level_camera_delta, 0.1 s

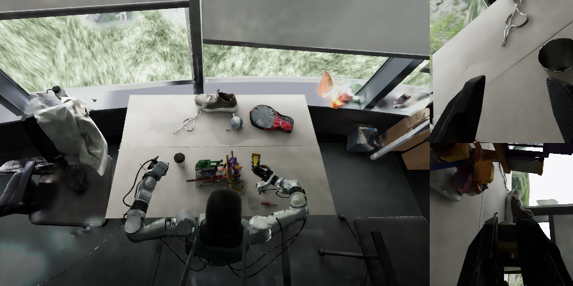R 221 1037 393, -77 21 59, -7 -96 26, 16. L -231 998 413, 21 42 88, 78 47 -42, 53. Camera 1154, 2 89 46, 100 -2 0

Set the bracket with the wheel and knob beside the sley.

R496485491496512522484 L500500500500500500501
